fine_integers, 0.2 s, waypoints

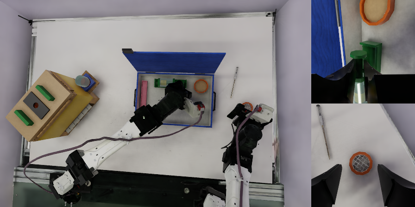R 353 -447 55, 78 -37 -51, -43 -91 0, 66. L 445 -181 88, 56 -53 -63, -74 2 -68, 13. Camera 327 -194 896, 5 13 -99, 4 -99 -13
35289,-44670,5544,24930,-5577,14271,6607,44528,-18066,8752,-16792,21486,-12768,1261

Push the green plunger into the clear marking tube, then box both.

35485,-44971,5515,24764,-5752,14298,6594,44465,-18044,8815,-16830,21426,-12736,0
